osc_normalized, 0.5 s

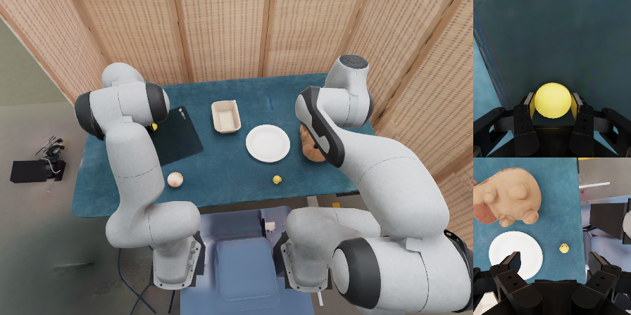R 329 -253 307, 0 2 -100, -100 2 0, 85. L 563 441 20, 0 0 -100, -98 -18 0, 45. Camera -193 20 1086, 48 0 -88, 2 -100 1

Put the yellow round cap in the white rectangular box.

[0.000, 0.000, 0.000, 0.000, 0.000, 0.000, -1.00, -0.001, -0.101, 0.257, 0.000, 0.000, 0.000, 0.88]
